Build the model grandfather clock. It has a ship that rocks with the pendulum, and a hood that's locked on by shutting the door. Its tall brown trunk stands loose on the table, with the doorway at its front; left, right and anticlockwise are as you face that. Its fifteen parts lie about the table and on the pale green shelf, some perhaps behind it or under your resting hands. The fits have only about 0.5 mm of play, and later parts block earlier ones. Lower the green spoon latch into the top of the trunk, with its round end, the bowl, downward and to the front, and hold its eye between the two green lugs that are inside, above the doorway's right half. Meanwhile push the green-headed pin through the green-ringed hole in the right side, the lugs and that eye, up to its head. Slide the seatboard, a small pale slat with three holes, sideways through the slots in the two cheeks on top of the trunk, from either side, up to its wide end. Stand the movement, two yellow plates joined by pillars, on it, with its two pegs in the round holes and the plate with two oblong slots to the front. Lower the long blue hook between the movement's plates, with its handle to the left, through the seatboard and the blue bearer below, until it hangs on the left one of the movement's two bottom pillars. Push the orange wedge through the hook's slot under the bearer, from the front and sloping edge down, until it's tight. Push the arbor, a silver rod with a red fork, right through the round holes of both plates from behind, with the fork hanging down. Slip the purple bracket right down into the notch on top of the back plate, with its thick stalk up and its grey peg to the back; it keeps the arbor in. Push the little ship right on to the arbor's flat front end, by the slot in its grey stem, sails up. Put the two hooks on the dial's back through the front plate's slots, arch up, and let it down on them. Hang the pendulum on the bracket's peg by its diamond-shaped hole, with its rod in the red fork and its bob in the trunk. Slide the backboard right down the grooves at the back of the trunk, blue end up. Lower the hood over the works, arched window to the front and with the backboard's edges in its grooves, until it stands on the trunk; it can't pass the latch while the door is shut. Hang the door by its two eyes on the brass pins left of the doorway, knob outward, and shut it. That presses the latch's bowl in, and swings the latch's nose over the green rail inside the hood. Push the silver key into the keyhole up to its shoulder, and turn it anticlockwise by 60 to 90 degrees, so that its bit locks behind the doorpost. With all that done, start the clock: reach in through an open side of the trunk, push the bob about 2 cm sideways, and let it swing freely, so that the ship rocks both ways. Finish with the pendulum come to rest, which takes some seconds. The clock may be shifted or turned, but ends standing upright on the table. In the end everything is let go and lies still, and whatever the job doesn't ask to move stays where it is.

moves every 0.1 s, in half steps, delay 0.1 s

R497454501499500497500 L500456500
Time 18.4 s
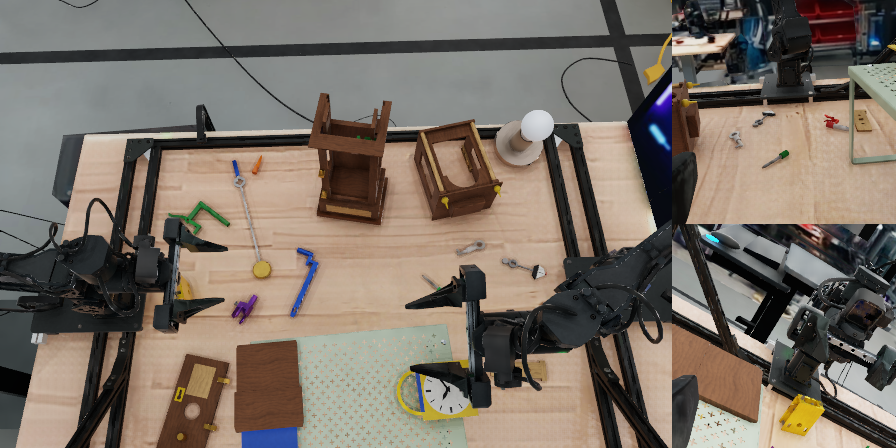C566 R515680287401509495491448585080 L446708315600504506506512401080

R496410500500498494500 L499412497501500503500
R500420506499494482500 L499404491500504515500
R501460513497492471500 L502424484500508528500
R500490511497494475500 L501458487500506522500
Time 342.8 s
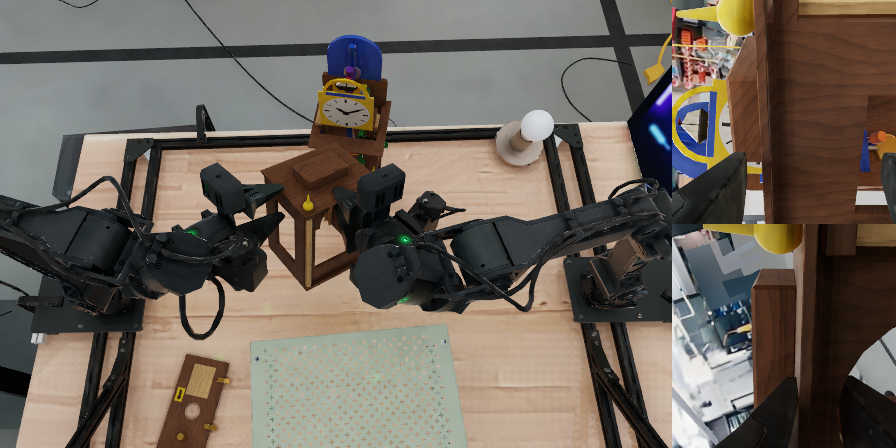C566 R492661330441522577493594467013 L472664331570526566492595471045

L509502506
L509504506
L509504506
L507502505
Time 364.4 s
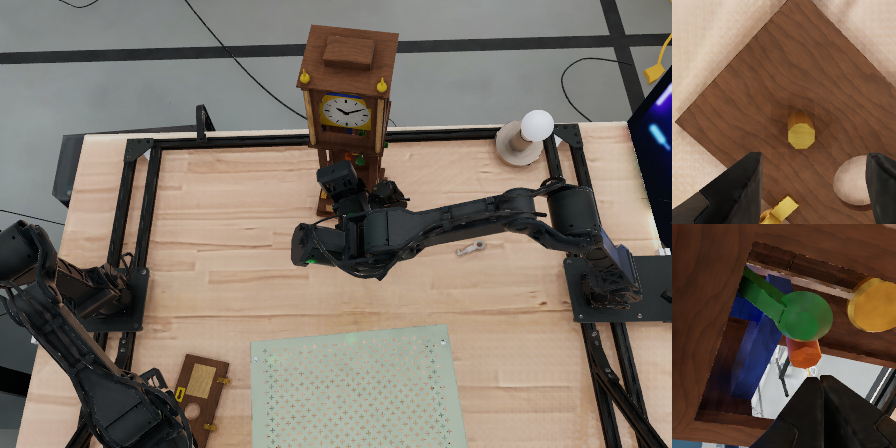C566 R495703366486520597535593486000 L422744264494599490451506587032

L499528497499500502494
L500520496
L499520497
L499522497
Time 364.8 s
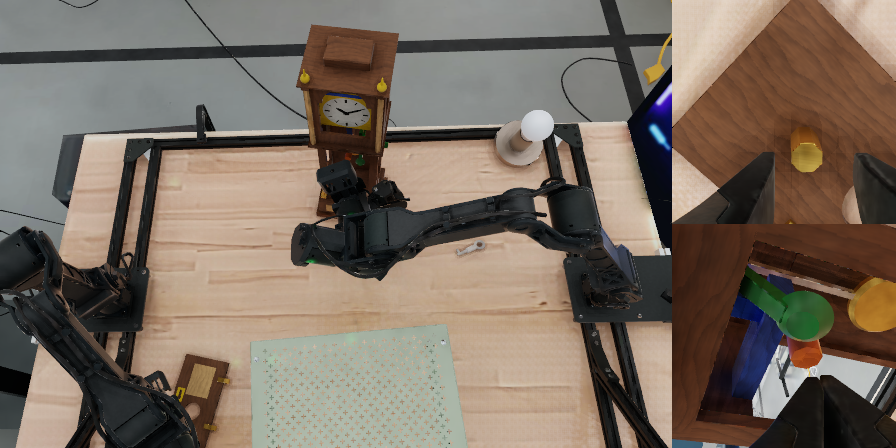C566 R495703366486520597535593486000 L422750264494599489451506587026

L499514497
L501510498
L500510500
L498512499
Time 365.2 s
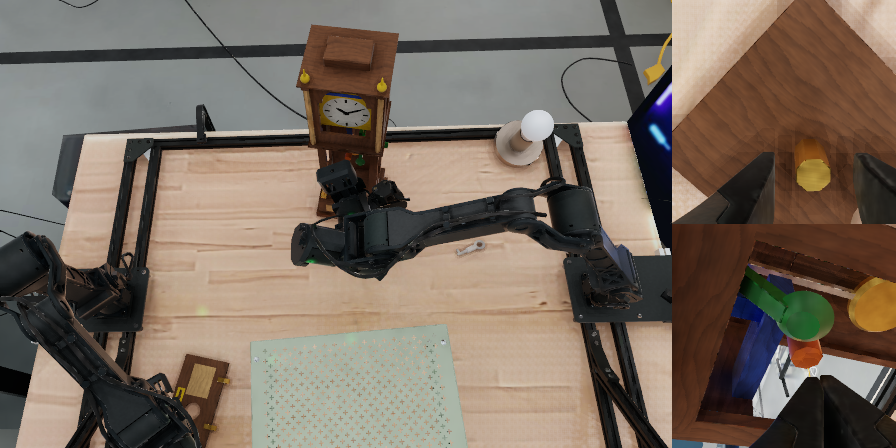C566 R495703366486520597535593486000 L422752264494599489451506587026

L498510499
L498508499
L499510497
L499508497
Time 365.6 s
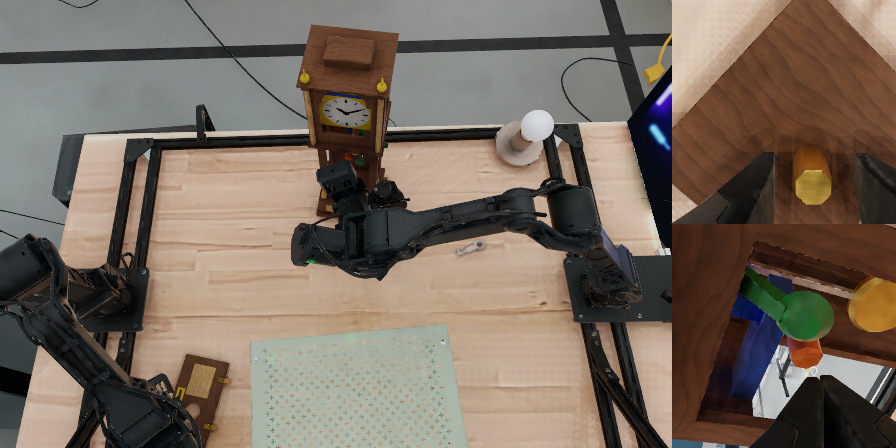C566 R495703366486520597535593486000 L421754263494599489451506587026

L498504499500498500474
L499500502500498500474
L500500500500500500487
L500502500500500500491
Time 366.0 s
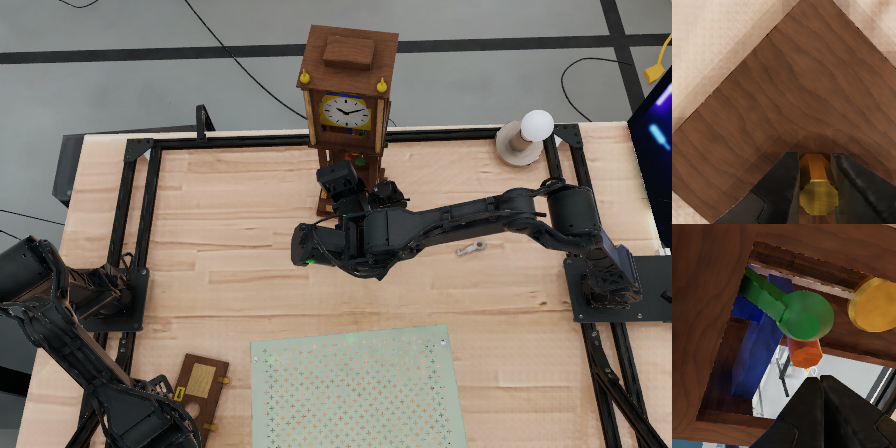C566 R495703366486520597535593486000 L421754263494599489450506587011

L500500500498500499491
L500500500500500500491
hold
hold
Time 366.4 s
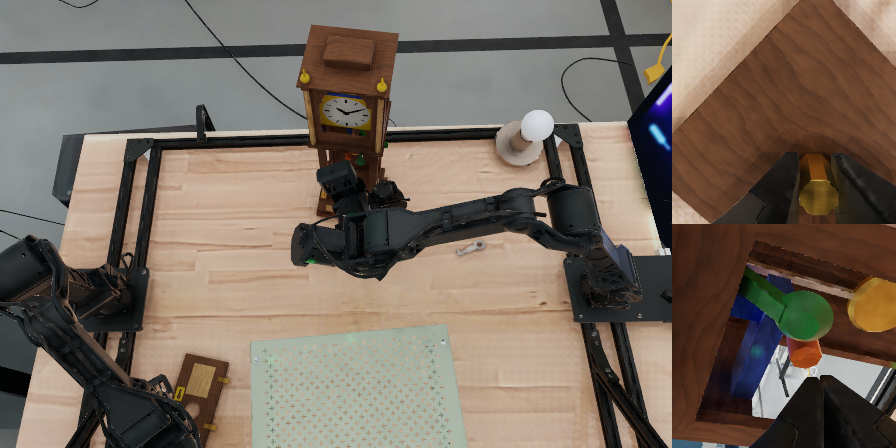C566 R495703366486520597535593486000 L421754263494599489450506587011

hold
hold
R498500478 L500478500
R495498455 L500456500
R503498445490498503500 L509438499496496494490
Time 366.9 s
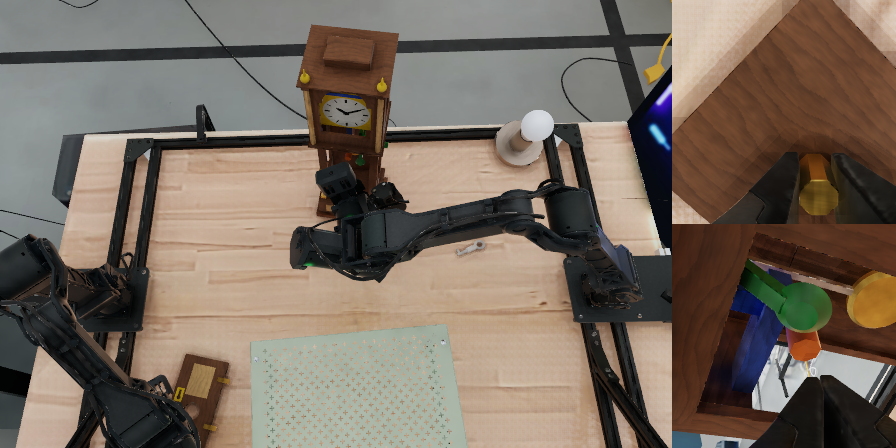C566 R495703361486520597535593486000 L421751263494599489450506587011

R510500448483494504500 L519432501492492488490
R514498460481494503500 L522438500492490488490
R513502473479488504500 L527440502489486485490
R515508484474482505500 L535436505487482480490
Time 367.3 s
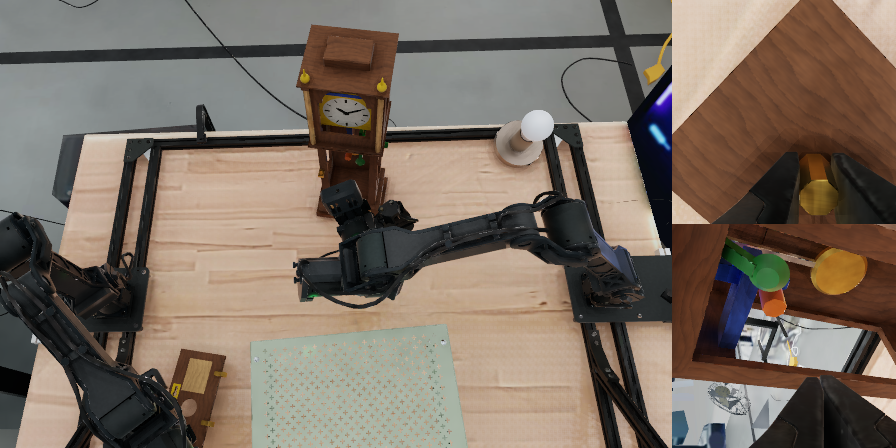C566 R497703353481531593534591477000 L425739263502599484446515583011

R510508491481484505500 L529450503488486482490
R507510492483482506500 L527450507488486482490
R510514491480478507500 L529440509487482480490
R506512491483480506500 L525450508489484485490
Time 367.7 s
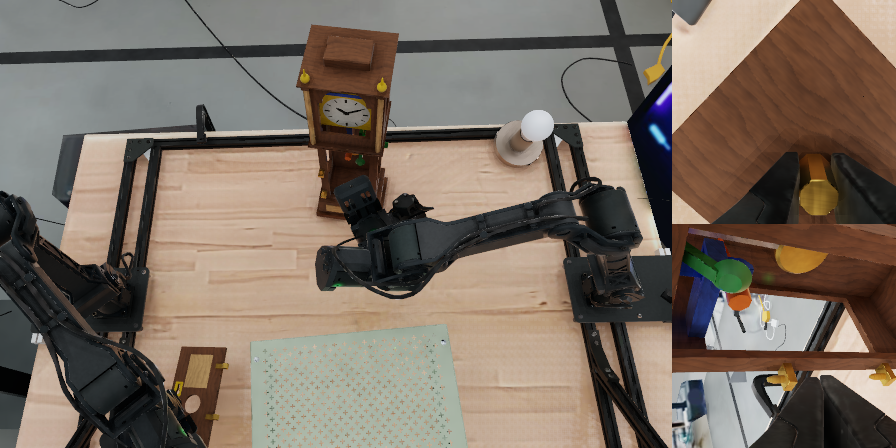C566 R499705351468543584534588468000 L431728265518595476440530574011

R507514492486478507500 L521450511487484484490
R508516490485474509500 L524440516484482481490
R506512491488478508500 L520450515487486484490
R507514492492478510500 L521452517489484485490
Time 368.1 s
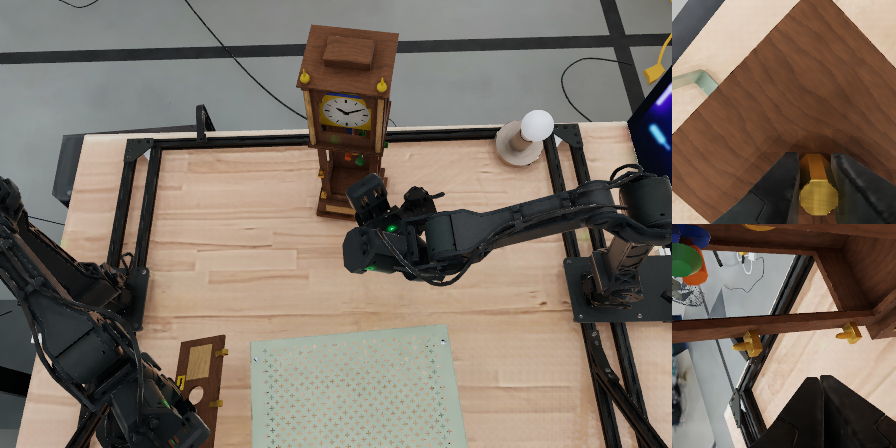C566 R501708350453549573535586464000 L435718267532590471436543564011

R509520489490472513500 L524442521486480481490
R506516490493476508500 L519452516487484484490
R509518495494476510500 L522456520488484482490
R510522497494470515500 L531446525485478479490
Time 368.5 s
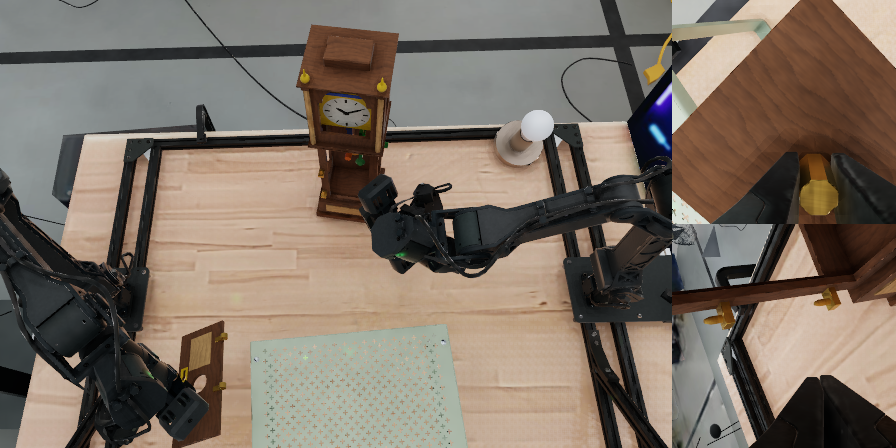C566 R503712348440549563534587464000 L438709270544583467436555553011

R507518499496476509500 L523462518489484485490
R507516503499476508500 L525464519491484485490
R512518507498470514500 L531458525489478480490
R518526514502462516500 L543450532484472476490
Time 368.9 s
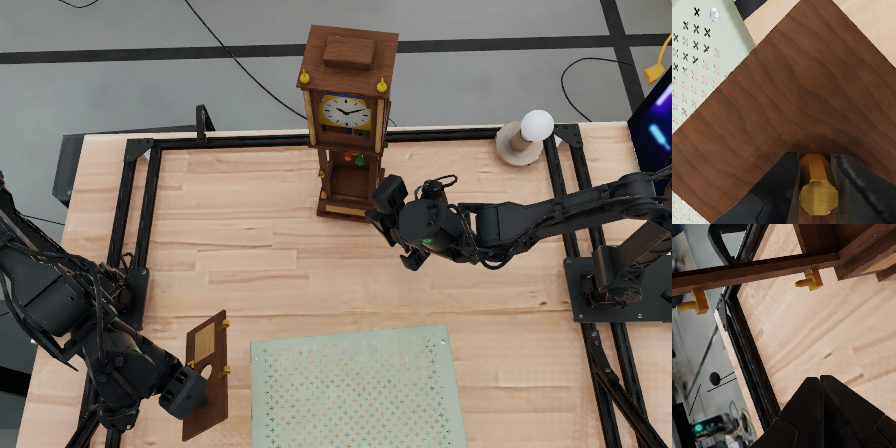C566 R504716350425546547534589469000 L444701275559574468437567539011

R522524515506462517500 L547454532484470476490
R528516516510464517500 L553464534487470478490
R534512516512466518500 L557468536490470477490
R537502515515468521500 L562476538492468477490
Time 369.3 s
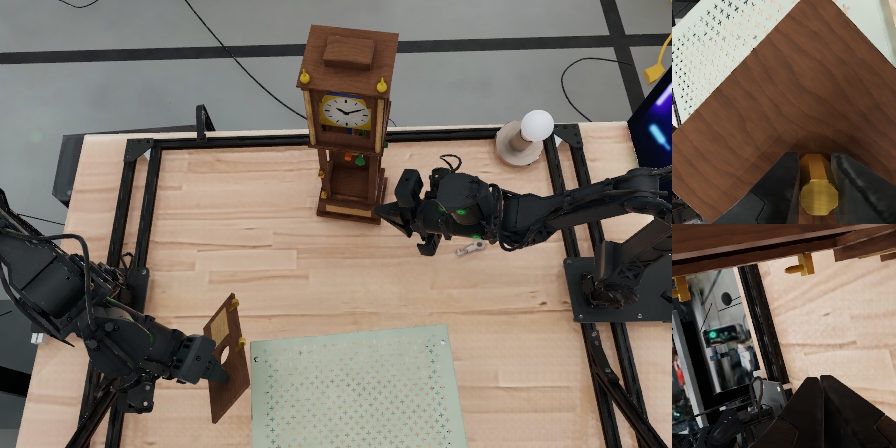C566 R510720353410534528529594480000 L454694281576560476443580520011

R537498515517470522500 L565480537491468479490
R522498509512482513500 L540490523494480487490
R524492514511484515500 L540494525494480487490
R533484524515480521500 L551496534495474485490
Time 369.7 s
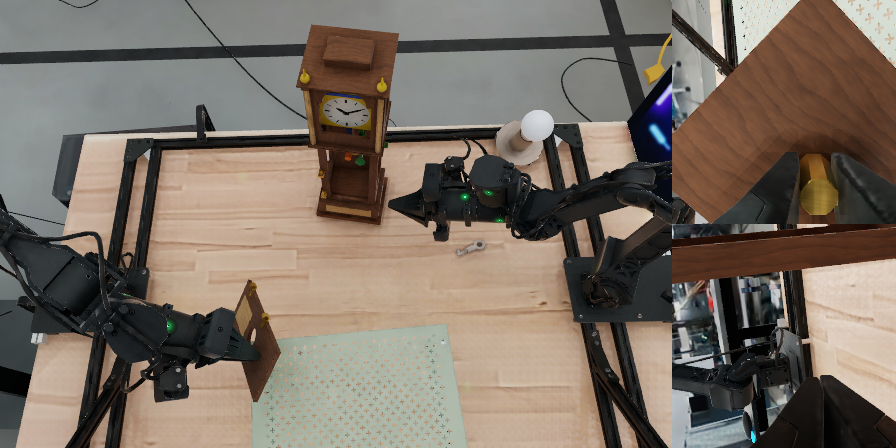C566 R515719356404521517519598491000 L463692286585550486450587508011

R526488517512484518500 L540498529496478488490
R527486524512486518500 L534498527496480488490
R537482541514486523500 L540496534493474484490
R532484532512488518500 L532496528494478487490
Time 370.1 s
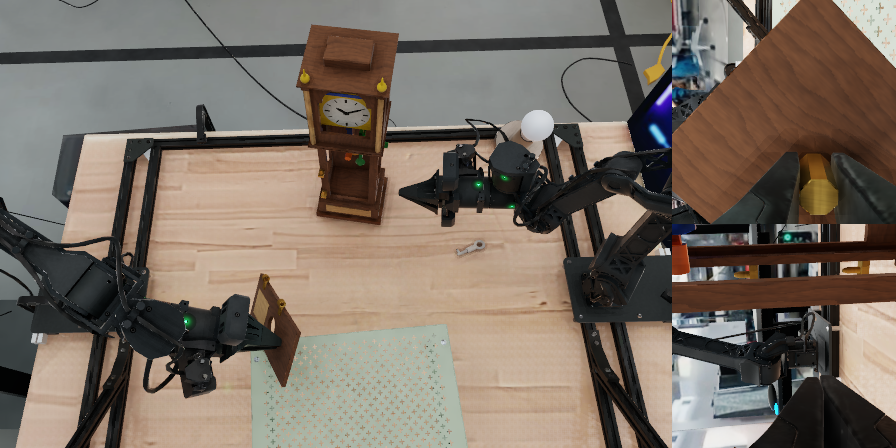C566 R521716364400504507504600502000 L472691292591541500459591497011

R512492507506494507500 L525496529493478486490
L527494535492474484490
L525496538489468480490
L518494535486468477490
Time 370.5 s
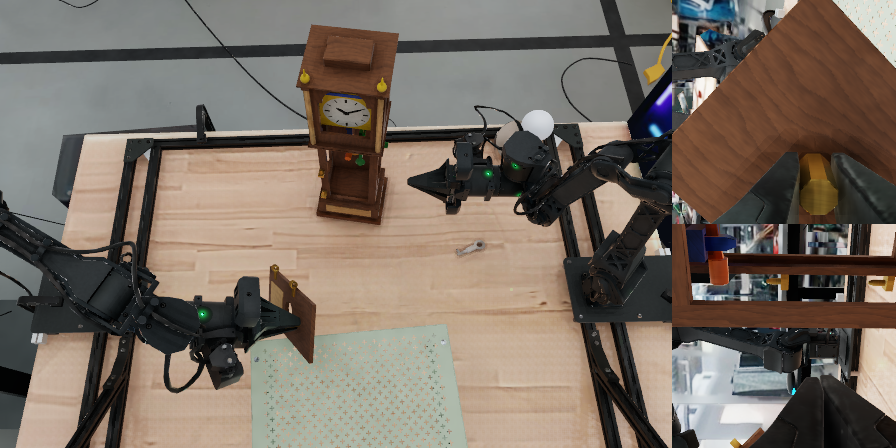C566 R523715364400501504501600504000 L477691298594532512469594487011

L508498529483472478490
L501498524481472477490
L501500524481472477490
L506502528481472477490
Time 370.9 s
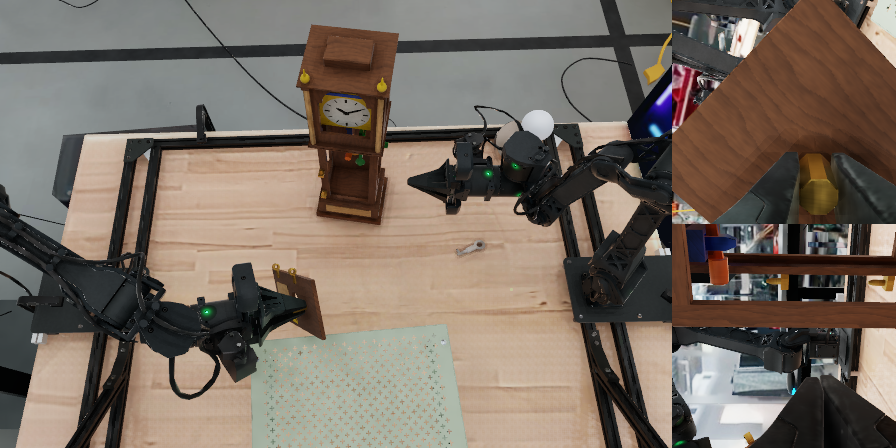C566 R523715364400501504501600504000 L478691303593518530491595470011

L513502538483472478490
L519504544485472479490
L527508556487472478490
L532510565489470478490
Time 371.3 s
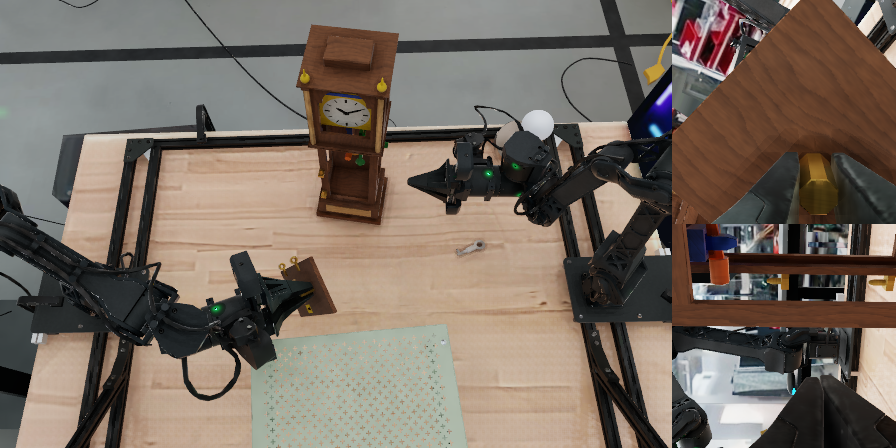C566 R523715364400501504501600504000 L482692311588508547512591461011

L521508545493480486490
L519508544494482487490
L521512554495480485490
L522512563495478485490
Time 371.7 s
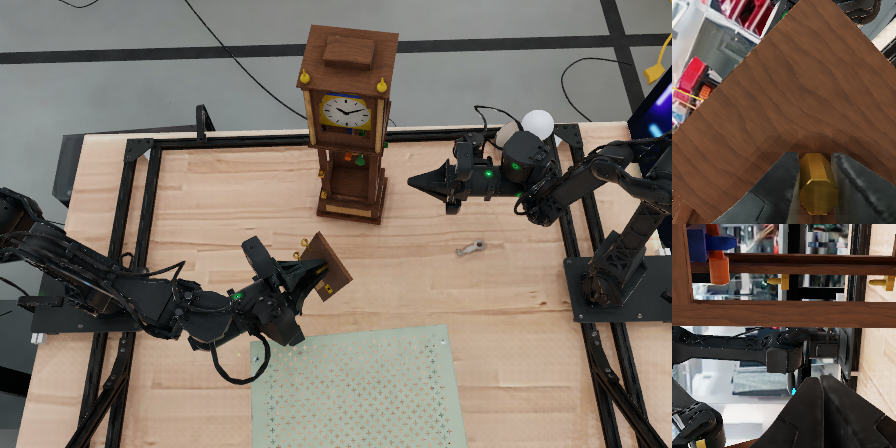C566 R523715364400500504501600504000 L487695321580501559528587460011

L516512562496480488490
L514514566497480486490
L512514567497478486490
L505516567497478486490
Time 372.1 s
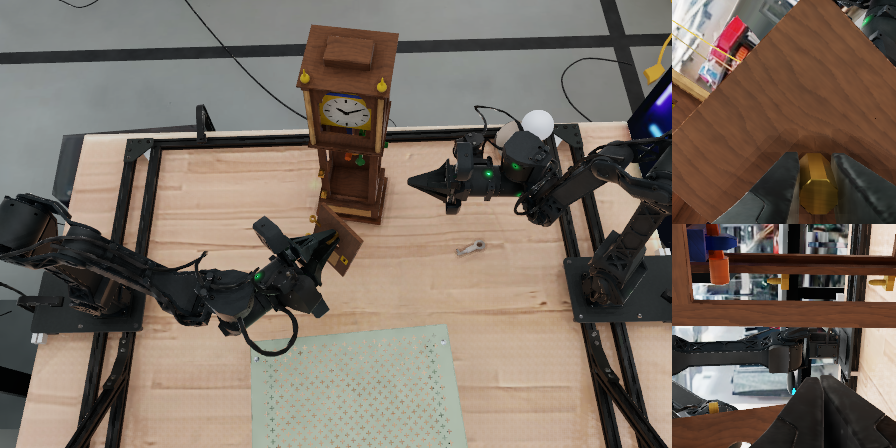C566 R523715364400500504501600504000 L491697334571496570542583463011

L500518569498478484490
L497518570498478484490
L499516566499482487490
L502514559497486490490
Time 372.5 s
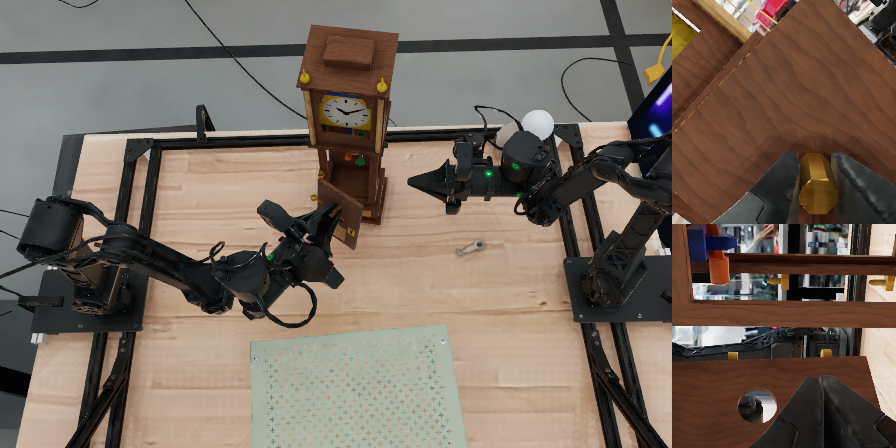C566 R523715364400500504501600504000 L491701348559490580555578469011

L502510548499490493490
L501508539500492494490
L501504524500494494490
L505502519
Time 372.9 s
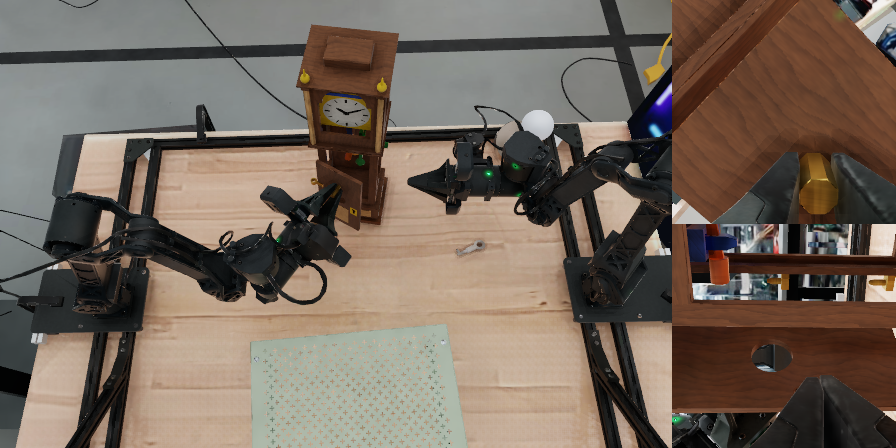C566 R523715364400500504501600504000 L491703356553488584560575472011

L508500518
L508500518
L506500511
L504500510
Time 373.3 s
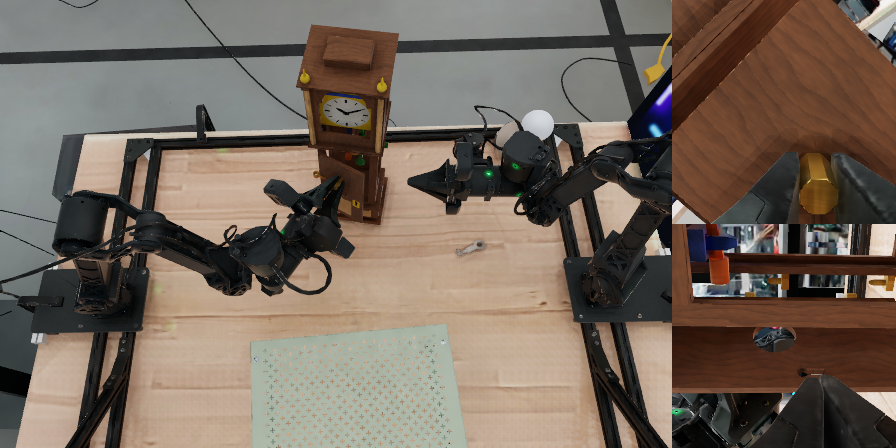C566 R523715364400500504501600504000 L492704359553488584560575472011

L505500509
L504500510
L504500510
L505500509
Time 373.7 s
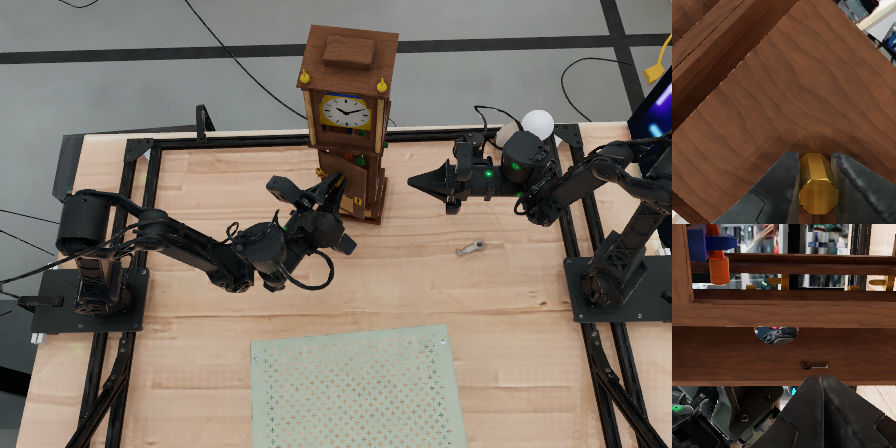C566 R523715364400500504501600504000 L493704361553488584560575472011

L505500504
hold
hold
hold
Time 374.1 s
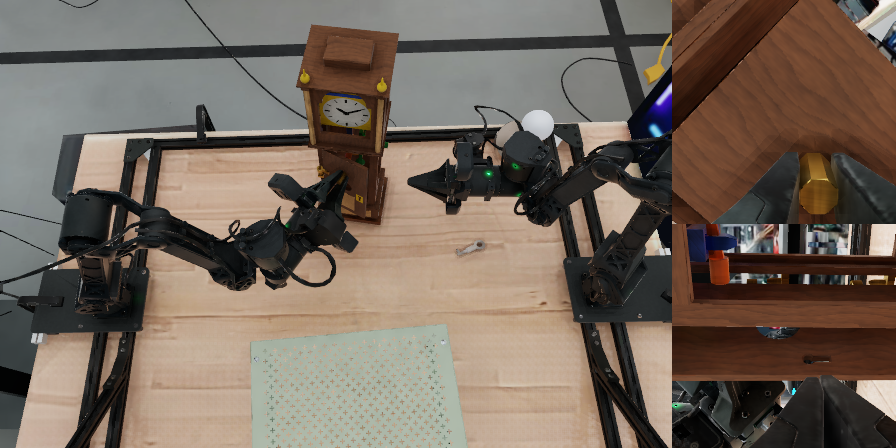C566 R523715364400500504501600504000 L493704361553488584560575472011

hold
L499498502
L498498504
L500498504
L500498504499500497490
L500502504
L501506503
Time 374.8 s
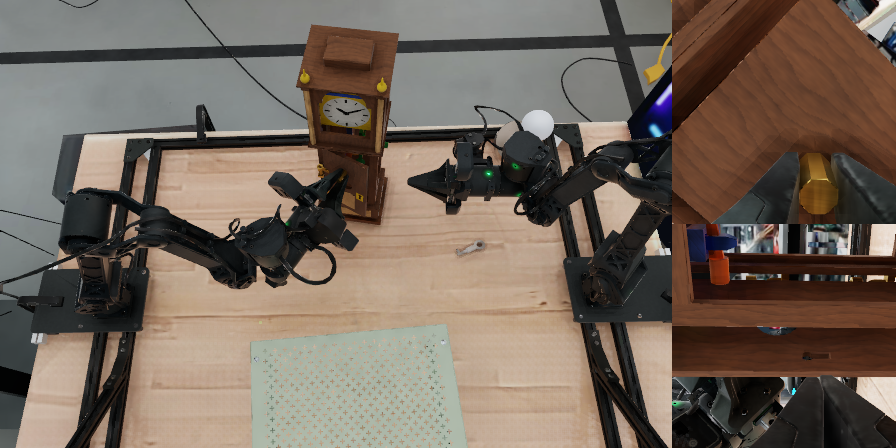C566 R523715364400500504501600504000 L494704362553488584561574472011

L499514502
L500518500
L501522503500496500490
L502520505500492500490
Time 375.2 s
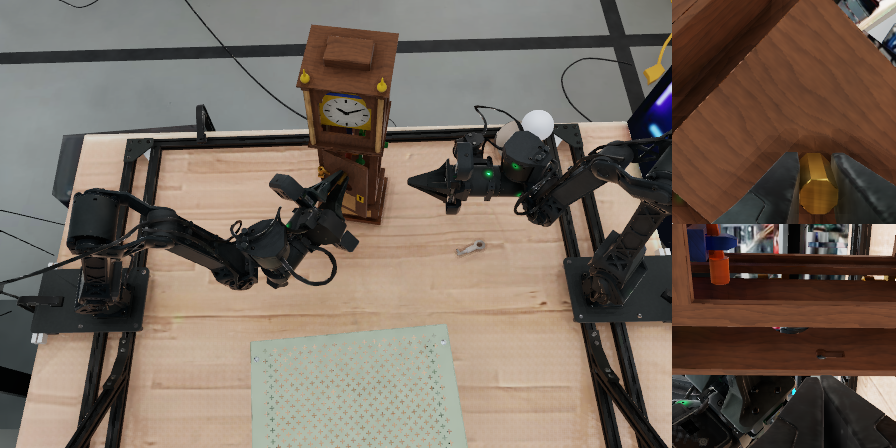C566 R523715364400500504501600504000 L494707363553488584561574472011

L500512504500494500490
L501504507500484500490
L504500510500476500490
L503500508499482502490
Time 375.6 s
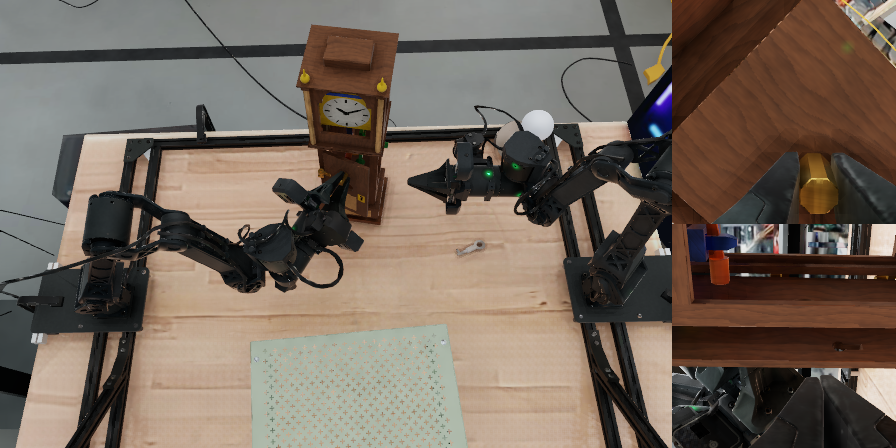C566 R523715364400500504501600504000 L494708364546488588564574477011

L501500507499484502490
L501502507500480500490
L503500508500480500490
L501500507500480500490
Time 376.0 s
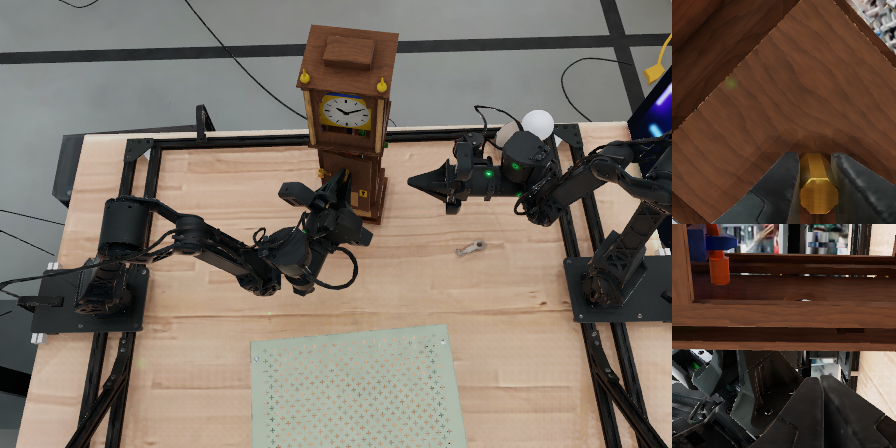C566 R523715364400500504501600504000 L495708365532488594566574487011

L501500509498478499490
L501500509500484500490
L500500504500492500490
hold
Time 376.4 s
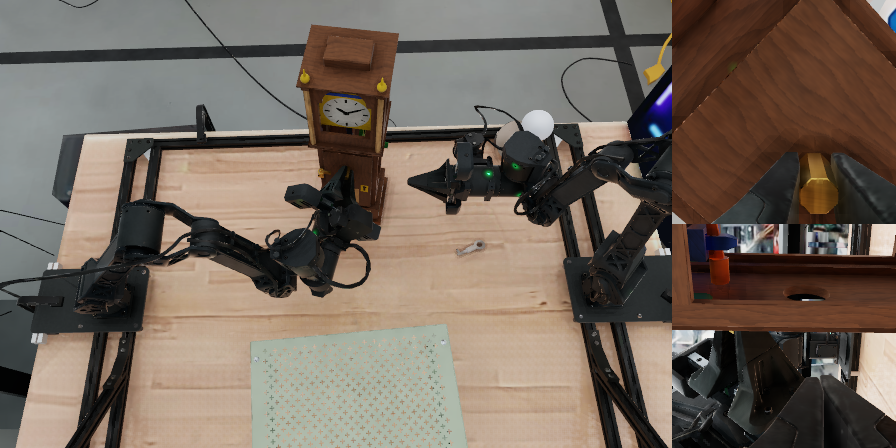C566 R523715364400500504501600504000 L495708367522487597567574494011

hold
hold
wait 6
L500500500500500500514
L500500500500500500507
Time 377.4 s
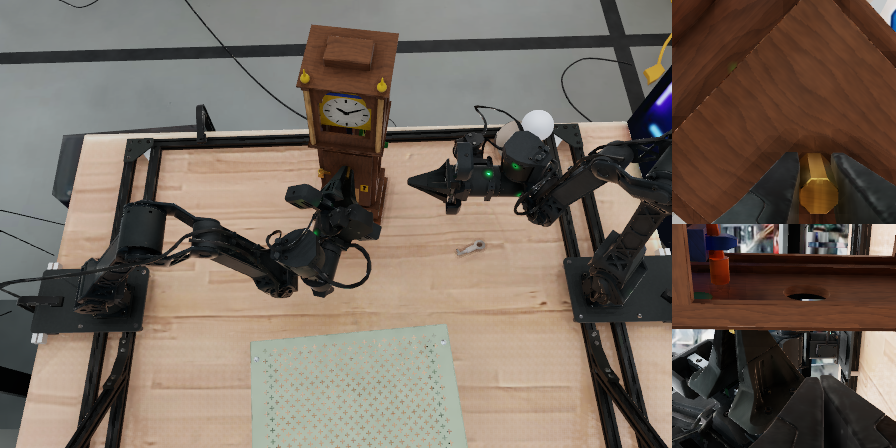C566 R523715364400500504501600504000 L495708367522488597567574495011

L500500500500500500505
hold
hold
hold
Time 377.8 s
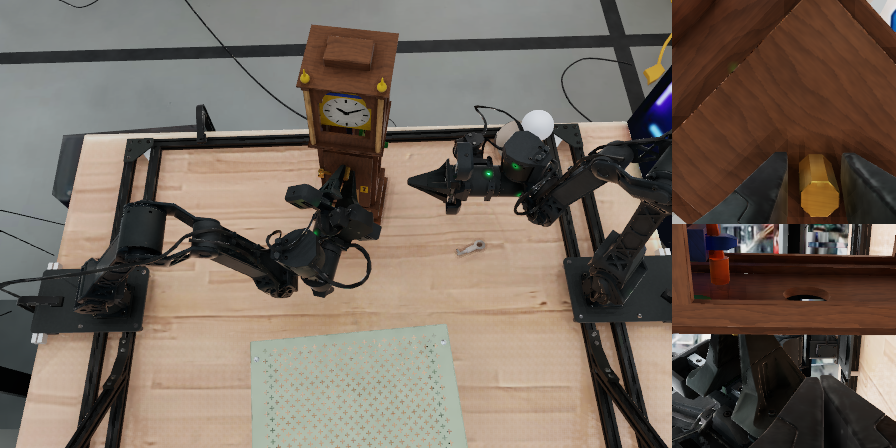C566 R523715364400500504501600504000 L495708366522488597567574494018

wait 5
R496512490512490492534 L496500488
R491524479522482483534 L493502475
R492524471529476482526 L490506466
R495520470528474483507 L489506468
